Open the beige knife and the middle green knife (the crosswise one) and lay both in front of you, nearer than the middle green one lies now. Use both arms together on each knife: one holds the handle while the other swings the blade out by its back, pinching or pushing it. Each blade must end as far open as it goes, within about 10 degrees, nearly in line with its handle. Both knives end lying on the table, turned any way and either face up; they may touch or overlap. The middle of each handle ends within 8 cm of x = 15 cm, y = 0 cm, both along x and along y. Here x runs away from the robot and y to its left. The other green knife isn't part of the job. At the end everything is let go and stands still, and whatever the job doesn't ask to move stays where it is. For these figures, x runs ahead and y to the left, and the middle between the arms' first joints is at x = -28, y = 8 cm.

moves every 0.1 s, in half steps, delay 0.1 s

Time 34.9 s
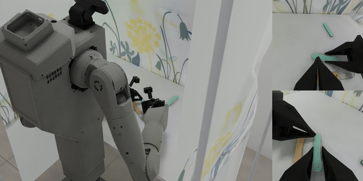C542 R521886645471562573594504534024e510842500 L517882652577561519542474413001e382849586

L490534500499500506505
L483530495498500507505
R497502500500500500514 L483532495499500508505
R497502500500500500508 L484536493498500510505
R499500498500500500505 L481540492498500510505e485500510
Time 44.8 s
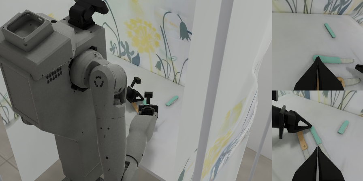C542 R525878627506561579600499493014e484838482 L519884654578560519542474413001e381850590

R530482473503518500540 L509482498500500500505
R524474473506520501521 L492464509502496496505
R533468468507524499510 L471446521507490492505
R532474469506520501500 L466450522508488494505
R527476473506518501500 L457468520505490496540
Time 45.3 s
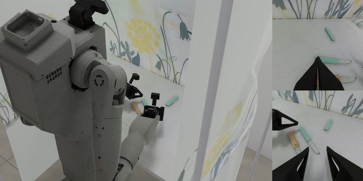C542 R535872620520559578597498476052e477837479 L516877657578558524545475414001e380849589

R531474475506520498500 L449472523503490495540e457490494
R527474476506520498500 L446472528505488493539e452490495
R518482481506514501500 L453478525506490498520
R514486486504510502500 L466486515503494497509
R516486487503510500500 L472488513502496496500
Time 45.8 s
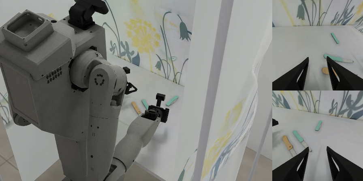C542 R542867614531556577593499463052e469836479 L505871664577554533552477417053e372847587

R514488489502510499500 L475490510503496497500
R508492491503508500500 L478492508502496499500
R507494492 L482492507
R508494494502504499500 L484492505502496499500
R508492494502506499500 L485494507
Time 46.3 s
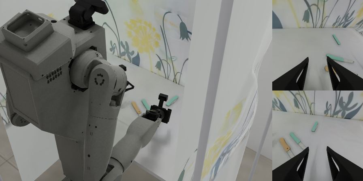C542 R545865611536554576591500458052e466835479 L501868666577552536554477419054e369846585

R506492495502506499500 L485496504502498499500e483496504
R506492495 L485494504502498499500e481496505
R505496496 L488494504
R503496497 L493498501
L494500499
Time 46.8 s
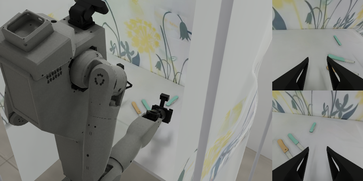C542 R547864610538554575589499455052e465835479 L499867667577551538555478419054e367846586

hold
hold
hold
hold
hold
hold
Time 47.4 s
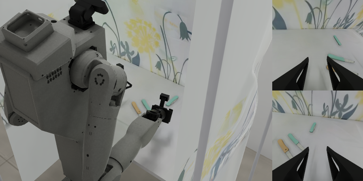C542 R547863610538554575589499455052e465835479 L498867667577551538555478419054e367846585

hold
hold
hold
hold
hold
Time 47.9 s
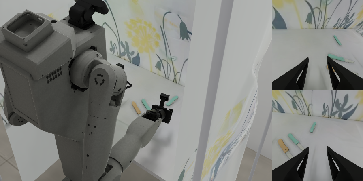C542 R547863610538554575589499455052e465835479 L498867667577551538555478419054e367846585

hold
hold
hold
hold
hold
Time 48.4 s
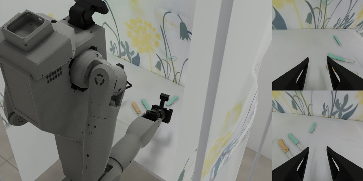C542 R547863610538554575589499455052e465835479 L498867667577551538555478419054e366846585

done
